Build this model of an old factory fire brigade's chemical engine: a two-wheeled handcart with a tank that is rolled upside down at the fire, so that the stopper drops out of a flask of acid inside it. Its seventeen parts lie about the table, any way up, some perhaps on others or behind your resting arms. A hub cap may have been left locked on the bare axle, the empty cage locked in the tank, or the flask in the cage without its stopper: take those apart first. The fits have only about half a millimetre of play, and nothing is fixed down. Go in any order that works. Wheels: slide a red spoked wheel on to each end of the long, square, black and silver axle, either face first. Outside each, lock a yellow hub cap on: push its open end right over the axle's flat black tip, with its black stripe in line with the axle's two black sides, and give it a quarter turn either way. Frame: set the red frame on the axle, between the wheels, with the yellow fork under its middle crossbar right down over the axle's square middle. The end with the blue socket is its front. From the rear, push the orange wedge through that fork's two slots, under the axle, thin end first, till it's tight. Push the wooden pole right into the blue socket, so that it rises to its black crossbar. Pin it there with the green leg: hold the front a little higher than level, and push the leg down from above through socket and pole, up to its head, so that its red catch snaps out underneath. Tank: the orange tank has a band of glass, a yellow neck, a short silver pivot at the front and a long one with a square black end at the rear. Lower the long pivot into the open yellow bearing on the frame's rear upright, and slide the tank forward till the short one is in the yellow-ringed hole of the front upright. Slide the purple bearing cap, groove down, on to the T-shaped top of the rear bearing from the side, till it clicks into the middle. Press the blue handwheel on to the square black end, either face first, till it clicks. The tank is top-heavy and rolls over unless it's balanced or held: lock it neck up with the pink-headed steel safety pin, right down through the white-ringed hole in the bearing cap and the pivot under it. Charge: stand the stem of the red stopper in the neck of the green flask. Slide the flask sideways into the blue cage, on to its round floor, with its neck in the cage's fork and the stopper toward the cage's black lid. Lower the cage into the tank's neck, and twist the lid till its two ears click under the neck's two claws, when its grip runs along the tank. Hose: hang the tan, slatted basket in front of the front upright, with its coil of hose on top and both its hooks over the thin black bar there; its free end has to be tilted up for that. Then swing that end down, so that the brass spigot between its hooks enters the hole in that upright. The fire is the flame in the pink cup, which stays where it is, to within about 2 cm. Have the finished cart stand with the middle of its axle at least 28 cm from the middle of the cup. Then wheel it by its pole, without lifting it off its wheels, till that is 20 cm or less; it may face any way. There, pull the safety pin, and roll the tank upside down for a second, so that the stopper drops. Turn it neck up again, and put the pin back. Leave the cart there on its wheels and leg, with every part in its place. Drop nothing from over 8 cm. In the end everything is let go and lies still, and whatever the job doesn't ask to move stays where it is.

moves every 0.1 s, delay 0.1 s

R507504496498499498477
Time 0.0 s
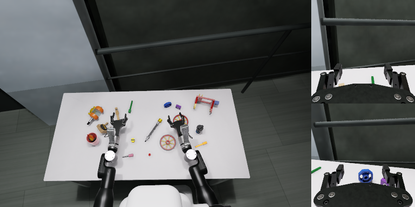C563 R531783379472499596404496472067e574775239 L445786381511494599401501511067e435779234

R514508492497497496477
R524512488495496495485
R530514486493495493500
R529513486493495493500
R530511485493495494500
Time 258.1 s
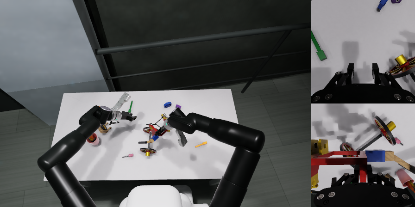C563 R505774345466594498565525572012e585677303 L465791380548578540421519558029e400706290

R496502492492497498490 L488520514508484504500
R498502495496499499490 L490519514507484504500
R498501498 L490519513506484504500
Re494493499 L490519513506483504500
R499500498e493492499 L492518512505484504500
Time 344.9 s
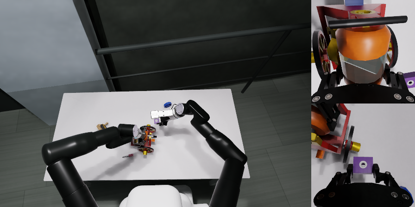C563 R503785369442581511504516401035e592733299 L485790346525594522490525404061e409689294

R484493484489509514490 L499502499
R491496491494506508490 L499502499
R494498490496503505490e505503495 L499502499
R493496488496503505490e506502494 L499502498
R495498487496503504490 L499502499
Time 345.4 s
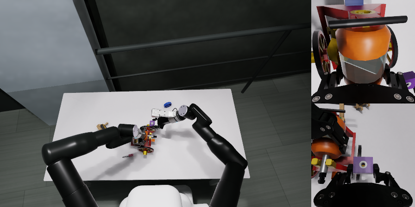C563 R498783363432572508493504400035e594738296 L485790346525594522490525404061e409689294

R495498489497502504490 L499502499
R497498494498501502490 L499502499
R498499495 L499502499
R498499494 L499502499
R498499492 L499502499
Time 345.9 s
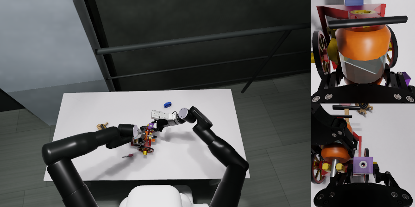C563 R497782359430571507491501400035e595739294 L485790346525594522490525404061e409689294

R499499492499501501490 L499502499
R499499493 L499502499
R499499496 L499502499
L499502499
L499502499
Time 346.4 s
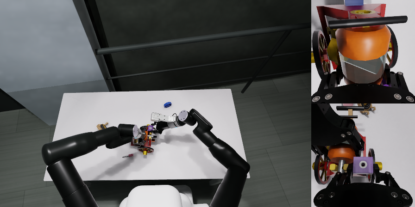C563 R496782356430571507490501400035e596740292 L485790346525594522490525404061e409689294

L499502499
L499502499
L499502499
L499502499
L499502499
R501500499501500501490 L499502499
R502500498501499502490 L499502499
R502501497 L499502499
R502501498 L499502499
R500500497 L499502499
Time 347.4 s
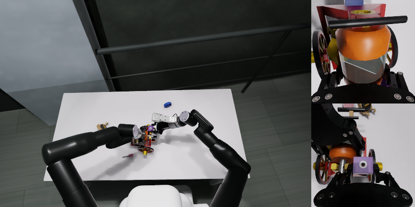C563 R497782355428569507491501400035e597741291 L485790346525594522490525404061e409689294

R500500496 L499502499
R500500495 L499502498
R500500495 L499502499
R500500494 L499502499
R499501492 L499502499
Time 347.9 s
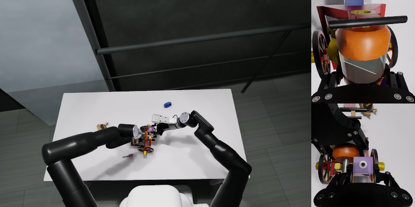C563 R497782354428569508490502400035e598741290 L485790346525594522490525404061e409689294

R498501491 L499502499
R498500492 L499502499
R498500491 L499502499
R498500492 L499502499
R498500491 L499502499
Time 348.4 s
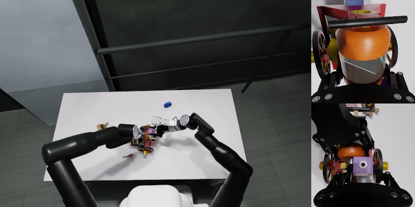C563 R496782350428569508490501400035e600742288 L485790346525594521490524404061e409689294

R498501491 L499502499
R498501491 L499502499
R498500491 L499502499
R498500491 L499502499
R498501491 L499502499
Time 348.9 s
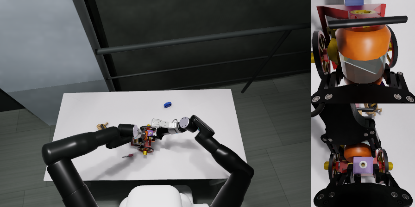C563 R496782347428569508490502401035e601742287 L485790346525594521490524404061e409689294

R498501492 L499502499
R498500492 L499502499
R499500495 L499502499
R499500497 L499502499
R499500498 L499502499
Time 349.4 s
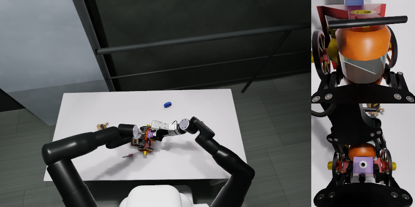C563 R496782345428569508490501400035e602743286 L485790346525594521490524403061e409689294

R499500498 L499502499
R499500498 L499502499
L499502499
L499502499
L499502499
R499500499500500500514 L499502499
R499500500500500500512 L499502499
R500501500500500500508 L499502499
L499502499
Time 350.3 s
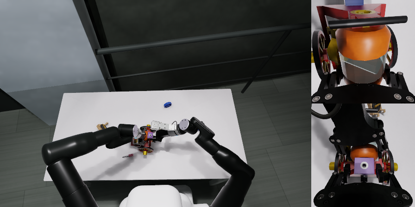C563 R496782344428569507491501400046e602742285 L485790346525594521490524403061e409689294

L499502499
L499502499
L499502499
L499502499
L499502499
L499502499
L499502499
L499502499
L499502499
L499502499
R504496500 L499502499
R507492499 L499502499
R514488502501501501500 L499502499
R519486506502502503500 L499502499
R521496517504507506522 L499502499
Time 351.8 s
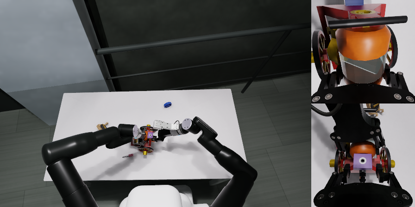C563 R501778346427568510489502401046e604742283 L485790346525594521490524403061e409689294

R518508525505510508522 L499502499
R511510515502507505514 L499502499
R511512516502508505500 L499502499
R511512525505511508500 L499502499
R510514519503509507500 L499502499
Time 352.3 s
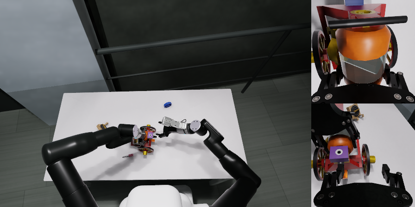C563 R507782358422557528473510404067e607745277 L485790346525594521490524403061e409689294

R509514518502509507500 L499502499
R511514526504512508500 L499502499
R509512517502509505500 L499502499
R508512516501510506500 L499502499
R510512526504514508500 L499502499
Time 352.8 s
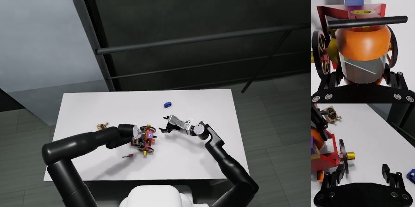C563 R512788369423546544456511411067e605751272 L485790346525594521490524403061e409689294

R507513516501510505500 L499502499
R507512515501510505500 L499502499
R511510526503514507500 L499502499
R512517527502517508500 L499502499
R511517527502517508500 L499502499
